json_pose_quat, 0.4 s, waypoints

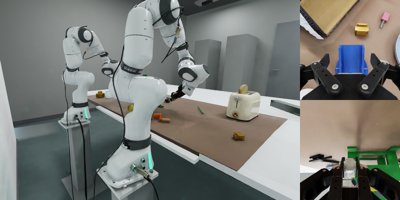R 497 -158 87, 2 74 -67, -100 4 1, 23. L 477 549 88, 45 36 -82, 60 -80 -2, 87. Camera -346 -914 327, 62 75 -22, 77 -64 0
{"right": {"position": [0.497, -0.158, 0.087], "rotation": [0.292, -0.632, 0.658, 0.285], "gripper": 0.023}, "left": {"position": [0.477, 0.549, 0.088], "rotation": [0.106, -0.906, -0.298, -0.283], "gripper": 0.087}}

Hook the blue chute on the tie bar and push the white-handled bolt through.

{"right": {"rotation": [0.292, -0.632, 0.659, 0.286], "gripper": 0.000}, "left": {"position": [0.492, 0.556, 0.070], "rotation": [0.095, -0.906, -0.297, -0.288], "gripper": 0.088}}
